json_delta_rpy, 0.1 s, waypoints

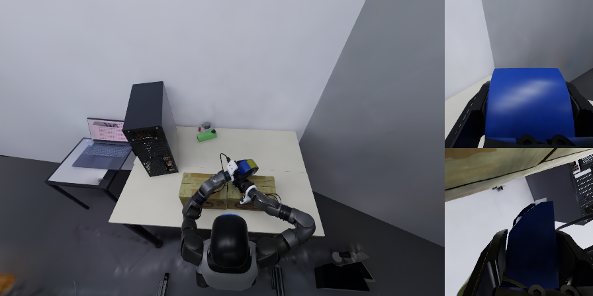R 347 -37 232, 78 58 -25, -47 79 39, 45. L 373 -83 315, 49 -87 6, -87 -49 -5, 58. Camera -127 14 1055, 64 4 -77, 5 -100 -1

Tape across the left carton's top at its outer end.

{"right": {"position": {"x": 2.0, "y": -0.4, "z": 2.8}, "rotation": {"roll": -0.4, "pitch": -0.5, "yaw": -0.7}, "grip": 0.24}, "left": {"position": {"x": -0.1, "y": -0.5, "z": 0.1}, "rotation": {"roll": -0.1, "pitch": 0.1, "yaw": -0.3}, "grip": 0.36}}
